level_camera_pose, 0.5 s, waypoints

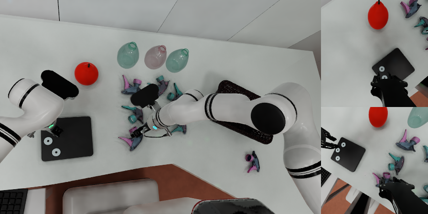R 208 817 151, -12 99 -3, 78 12 61, 40. L -82 808 137, 0 100 0, 87 0 -49, 32. Camera 861, 32 91 28, 94 -34 0
R552704288488599497578512561040 L479702284500600500587500451032

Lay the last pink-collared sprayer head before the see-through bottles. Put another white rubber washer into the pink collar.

R580687284493600499568505573041
